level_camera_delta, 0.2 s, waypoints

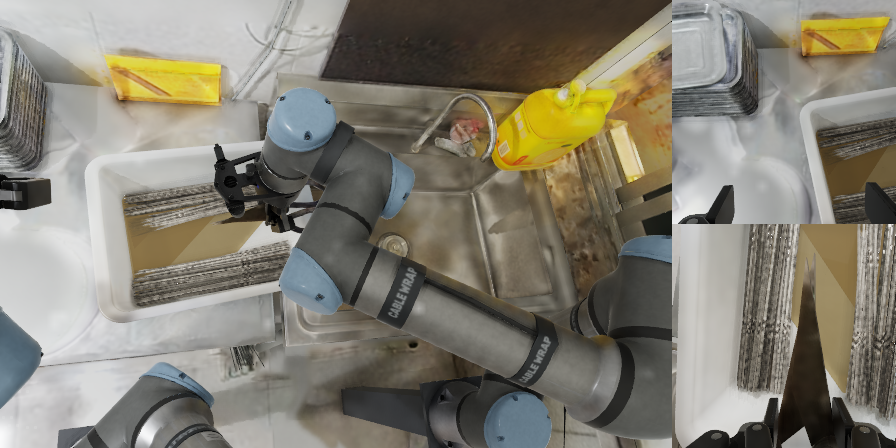R 86 739 283, 0 100 -1, -35 0 93, 39. L -252 539 204, -5 88 47, 100 1 9, 88. Camera 955, 26 91 33, 96 -28 0

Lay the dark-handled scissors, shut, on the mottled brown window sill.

R537495513500505500461
